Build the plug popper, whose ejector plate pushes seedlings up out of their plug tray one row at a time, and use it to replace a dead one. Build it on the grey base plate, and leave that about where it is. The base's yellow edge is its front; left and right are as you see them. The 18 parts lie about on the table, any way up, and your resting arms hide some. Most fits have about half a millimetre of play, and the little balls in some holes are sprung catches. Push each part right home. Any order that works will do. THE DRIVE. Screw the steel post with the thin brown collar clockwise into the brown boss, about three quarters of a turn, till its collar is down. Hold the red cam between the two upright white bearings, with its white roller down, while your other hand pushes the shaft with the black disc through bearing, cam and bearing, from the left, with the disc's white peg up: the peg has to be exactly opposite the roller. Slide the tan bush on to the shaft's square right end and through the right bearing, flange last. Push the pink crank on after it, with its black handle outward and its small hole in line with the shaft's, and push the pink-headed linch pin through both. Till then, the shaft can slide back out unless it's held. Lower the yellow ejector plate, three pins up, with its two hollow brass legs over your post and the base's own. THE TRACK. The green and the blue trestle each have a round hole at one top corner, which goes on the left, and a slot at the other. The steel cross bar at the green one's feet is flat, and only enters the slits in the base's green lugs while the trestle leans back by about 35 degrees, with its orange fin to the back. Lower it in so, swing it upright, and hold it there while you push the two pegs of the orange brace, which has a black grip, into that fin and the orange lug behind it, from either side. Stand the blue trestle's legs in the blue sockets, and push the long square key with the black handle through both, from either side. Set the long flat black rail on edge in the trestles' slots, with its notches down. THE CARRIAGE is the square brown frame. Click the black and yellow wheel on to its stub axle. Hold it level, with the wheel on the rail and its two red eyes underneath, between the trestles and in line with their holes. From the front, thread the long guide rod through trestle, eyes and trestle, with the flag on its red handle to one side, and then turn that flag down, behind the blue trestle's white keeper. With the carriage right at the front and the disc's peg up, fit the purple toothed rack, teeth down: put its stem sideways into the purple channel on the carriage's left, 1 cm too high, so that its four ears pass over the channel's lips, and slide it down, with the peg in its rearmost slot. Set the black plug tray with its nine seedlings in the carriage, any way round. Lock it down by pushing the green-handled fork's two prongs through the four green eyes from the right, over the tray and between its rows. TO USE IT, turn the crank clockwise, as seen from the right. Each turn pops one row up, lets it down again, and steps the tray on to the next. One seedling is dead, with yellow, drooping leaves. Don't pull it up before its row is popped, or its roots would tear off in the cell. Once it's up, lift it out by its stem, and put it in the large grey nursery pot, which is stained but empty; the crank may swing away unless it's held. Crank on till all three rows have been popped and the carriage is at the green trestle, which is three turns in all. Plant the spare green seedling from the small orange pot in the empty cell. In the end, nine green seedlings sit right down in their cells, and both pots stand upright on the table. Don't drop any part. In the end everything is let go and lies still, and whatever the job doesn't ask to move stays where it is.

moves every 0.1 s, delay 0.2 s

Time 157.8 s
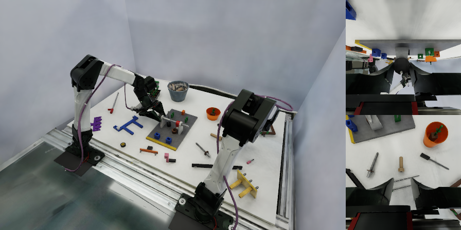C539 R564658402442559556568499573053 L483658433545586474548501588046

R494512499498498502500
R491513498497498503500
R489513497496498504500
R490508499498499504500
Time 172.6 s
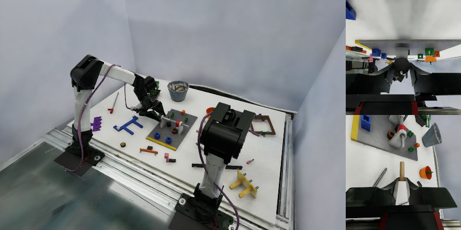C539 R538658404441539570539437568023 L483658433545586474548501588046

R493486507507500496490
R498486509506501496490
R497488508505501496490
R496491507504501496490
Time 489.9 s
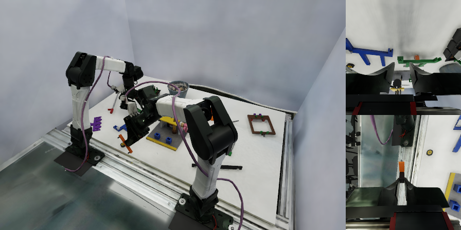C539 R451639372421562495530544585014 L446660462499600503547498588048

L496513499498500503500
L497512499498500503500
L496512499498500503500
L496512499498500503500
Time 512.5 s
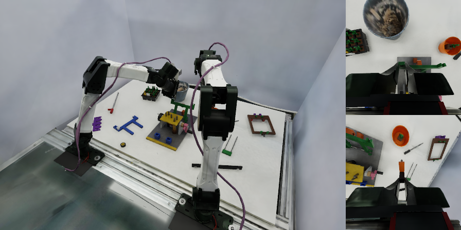C539 R545626420527586543596476488014 L501643465538564567588497453018

L500478495522498487490
L499482493520498489490
L498486493518499490490
L500488496513499493490
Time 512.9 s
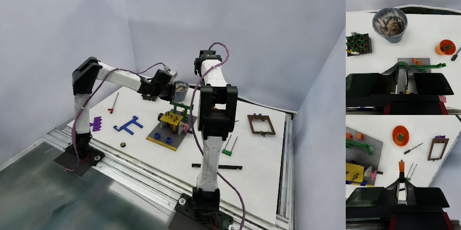C539 R545626420527586543596476488014 L499641461543546578588497453018

L500489497511499494490
L500490497510500495490
L499490496510500495490
L499490496510500494490
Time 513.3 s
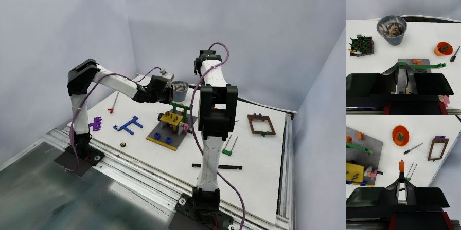C539 R545626420527586543596476488014 L497640458545535582588497453018

L499492496508500496490
L499495496506500498490
L499497496504500499490
L498500495503501500490
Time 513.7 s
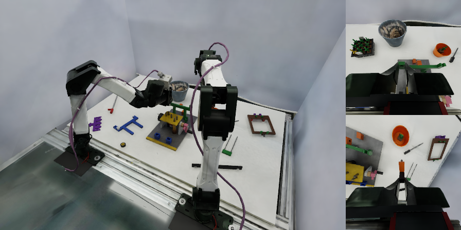C539 R545626420527586543596476488014 L496640457546527585588497453018

L498500496
L499500497
L499500498
L499500498
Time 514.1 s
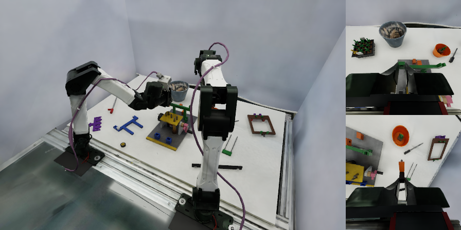C539 R545626420527586543596476488014 L496640456547524585588497453018

L499500498
L499500498
L499500498
L499500498
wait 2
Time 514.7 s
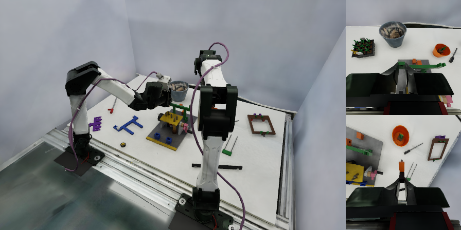C539 R545626420527586543596476488014 L496640456547524585588497452018

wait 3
L500500498502501500490
L501500498503502499490
L501499498503502499490
L502499499
L502500500
L502500501
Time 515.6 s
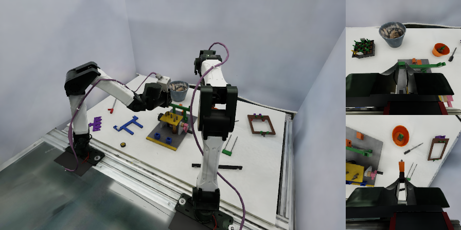C539 R545626420527586543596476488014 L495639455548522585587498451018

L502500501
L502500501
L502500501
L502500501
L502500501
L502500501
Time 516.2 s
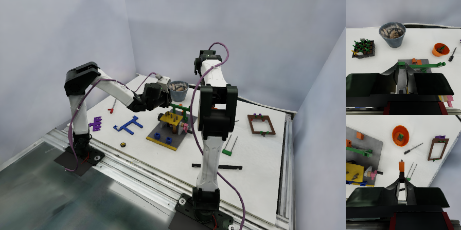C539 R545626420527586543596476488014 L495639455548522585587498451018

L502500501
L502500501
L502500501
L502500501
L502500501
L502500501
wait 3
R494494513504497504490
R489489526508493508490
R486486533510491510490
R484490541511488512490
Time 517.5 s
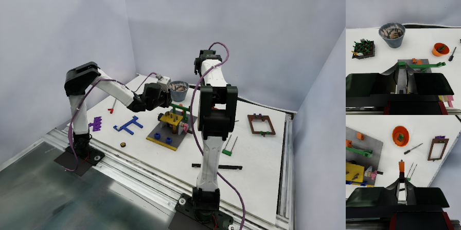C539 R545625421526586544597477488014 L495639455549521585587498450018

R485499546511487513490
R488505543509487512490
R488504547511486512490
R487499550514484512490
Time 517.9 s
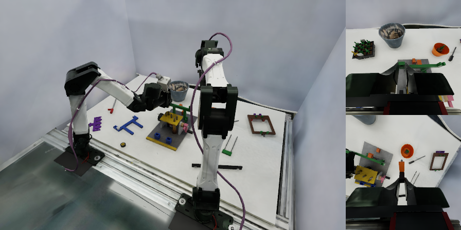C539 R541617431514581558599487494014 L496639455549521585587499450018

R488498545513486510490
R488500547515484510490
R488503549517482511490
R487503552520480511490
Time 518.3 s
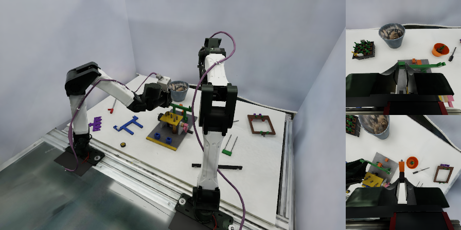C539 R539616441501574567600496502014 L496639455549520585587499450018

R488504553522478511490
R487506549523477509490
R487509545523475508490
R487511539523475507490
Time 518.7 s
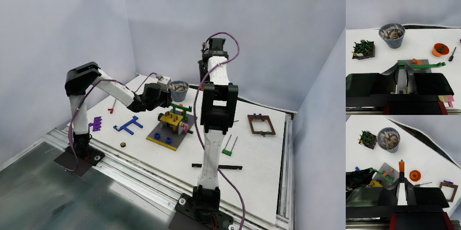C539 R536613453485560579599503516014 L496639455549520585587499450018

R488511535523474506490
R489513527524474504490
R489513522525473502490
R489516515525473500490
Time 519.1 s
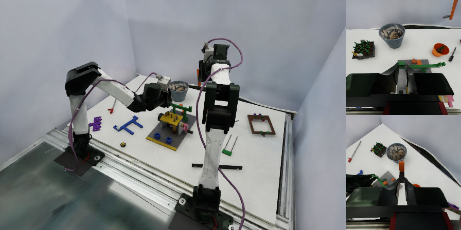C539 R534613463467542585594504535014 L496639455549520585587499450018

R489517511526473499490
R490522503526473498490
R490526497525473497490
R491531490525474495490
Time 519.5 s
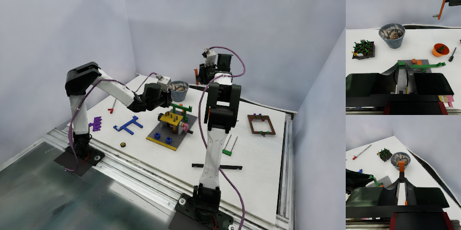C539 R532615467449523583585496553014 L496639455549520585587499450018

R491533486525474493490
R491539479525474492490
R491543474525474491490
R491548470523476491490
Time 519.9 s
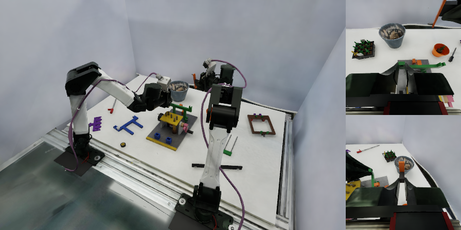C539 R530621464433508574572480567014 L496639455548521585587498451018

R492551468521478490490
R492547470519481491490
R494549472514484492490
R496552474510487494490
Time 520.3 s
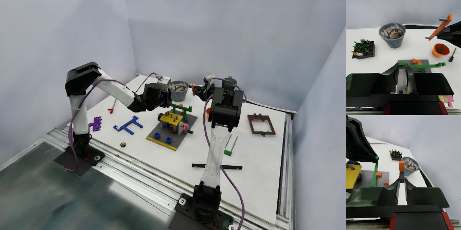C539 R528632457421499561556462573014 L496639455548521585587498451018

R497557475506489495490
R499553478503491497490
R496551482500493499490
R494546485498494500490
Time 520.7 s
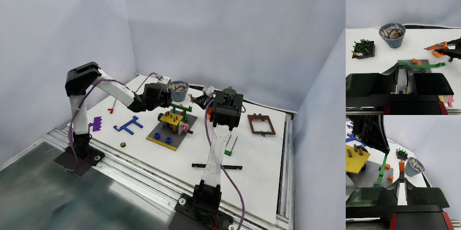C539 R527642452414498551545449574014 L496639455548521585587498451018

R493543486496495500490
R492541487494496501490
R492538488493497502490
R491534492493497502490
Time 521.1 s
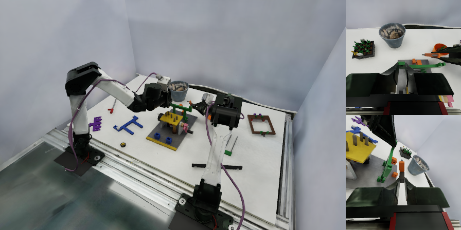C539 R526649449412498548541446573014 L496639455548521585587498451018

R490531494493498502490
R489527496493498502490
R487524498494498502490
R486524499493498502490
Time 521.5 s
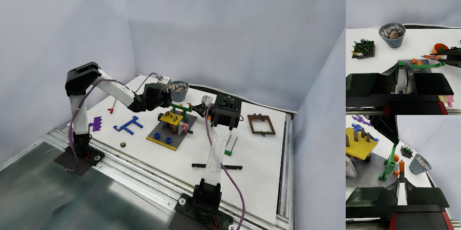C539 R526652449412498548541446573014 L496639455548521585587498451018

R490525497493499502490
R494526496493500503490
R496525496493500503490
R497525496493500503490
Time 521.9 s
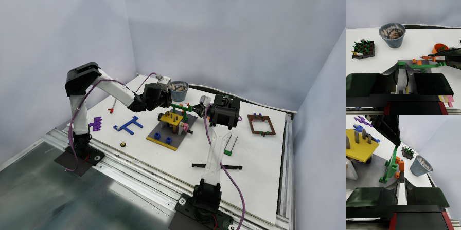C539 R524652449411498546540446574014 L496639455548521585587498451018

R496525496492500503490
R496523496493500502490
R497523496493500502490
R497522496493500502490
